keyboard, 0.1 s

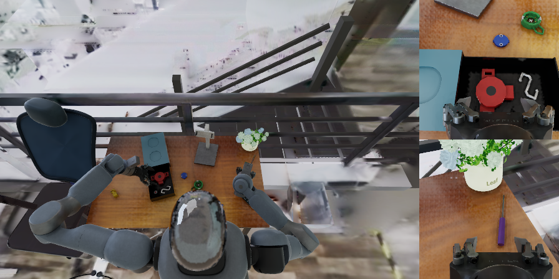R 204 1223 585, 21 76 61, 94 2 -34, 65. L -335 1217 538, 48 87 14, 27 1 -96, 88. Camera 1268, -1 84 55, 100 1 0

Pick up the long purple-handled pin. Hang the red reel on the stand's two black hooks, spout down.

R> d4 r1 w1 e1 l1
